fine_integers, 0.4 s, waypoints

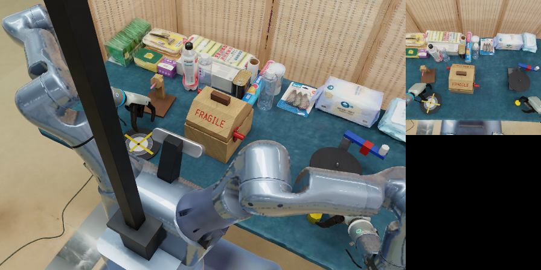R 265 -348 66, -12 75 -64, 99 17 1, 47, tips -20 91 124, -36 128 142, -40 79 99, -55 78 85, -68 79 71. L 330 298 52, -25 -43 -87, 97 -7 -24, 77, tips -3 82 136, 12 143 149, 17 79 86, 33 80 75, 51 81 70. Camera -310 -278 963, 58 31 -76, 47 -88 0
26482,-34848,6595,-15306,-18287,-7261,4749,-2038,9134,12379,-3601,12818,14187,-3978,7855,9860,-5457,7771,8463,-6824,7915,7058,33007,29792,5164,20748,20412,-7487,7700,-273,8154,13570,1169,14327,14900,1670,7932,8646,3285,8024,7514,5120,8082,7042

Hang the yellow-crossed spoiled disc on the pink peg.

27561,-34481,6251,-13951,-23289,-4343,5779,-2038,9134,12379,-3603,12918,14199,-3972,7853,9848,-5455,7770,8460,-6823,7915,7058,32998,29788,5156,20726,20421,-7459,8393,-277,8185,13547,1171,14282,14903,1670,7932,8645,3284,8025,7511,5120,8082,7040
